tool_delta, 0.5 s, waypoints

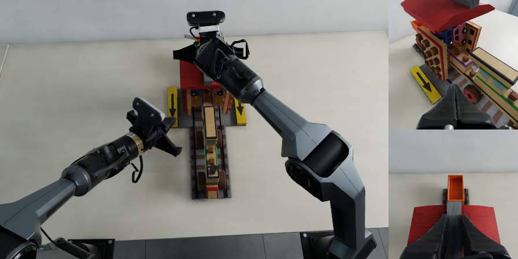R 28 587 509, -4 71 71, 100 1 5, 20. L -63 668 344, 55 50 67, 77 0 -63, 0. Camera 827, 0 90 43, 100 0 0

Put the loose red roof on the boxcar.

R493503509499501500480 L500500501500500500500
